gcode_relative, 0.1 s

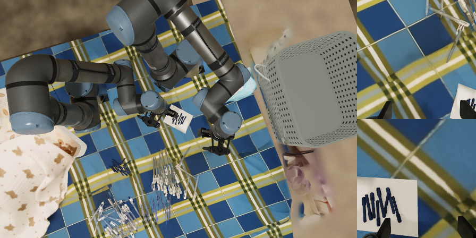R 201 69 38, 10 11 -99, -67 -72 -15, 88. L 385 241 170, 14 -14 -98, -41 -91 7, 88. Camera 333 95 1493, -5 2 -100, 29 96 0

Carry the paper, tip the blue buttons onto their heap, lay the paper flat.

T2 G91 G1 X-10.8 Y-9.3 Z-17.0 A0.2 B1.5 C-2.4 S87.6
